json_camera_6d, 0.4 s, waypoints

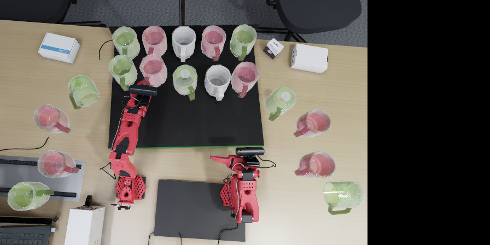R 184 124 865, 0 -18 98, 98 19 3, 116. L -147 -145 871, 12 -71 69, 99 13 -3, 12. Camera 919, 0 -25 -97
{"right": {"position": [0.184, 0.124, 0.865], "rotation": [0.190, -0.966, -0.175, 0.982, 0.186, 0.035], "gripper": 0.116}, "left": {"position": [-0.147, -0.145, 0.871], "rotation": [0.069, -0.687, -0.723, 0.991, 0.133, -0.031], "gripper": 0.012}}

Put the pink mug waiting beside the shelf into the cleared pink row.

{"right": {"position": [0.184, 0.124, 0.865], "rotation": [0.190, -0.966, -0.175, 0.982, 0.186, 0.035], "gripper": 0.116}, "left": {"position": [-0.144, -0.145, 0.885], "rotation": [0.068, -0.687, -0.723, 0.991, 0.132, -0.032], "gripper": 0.000}}
